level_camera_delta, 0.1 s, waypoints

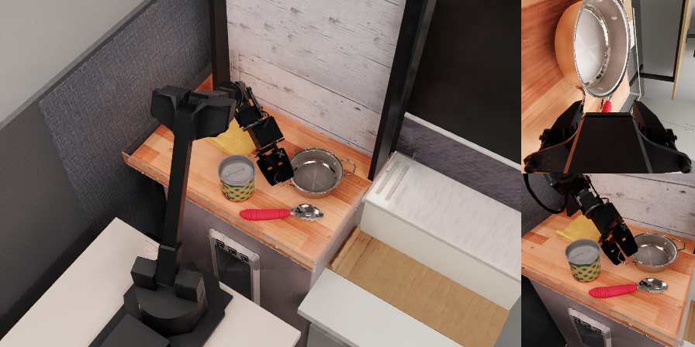R 33 937 666, 46 53 -71, 29 -85 -45, 55. Camera 980, 0 81 58, 100 0 0

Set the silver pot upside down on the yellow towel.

R500496500500499501445
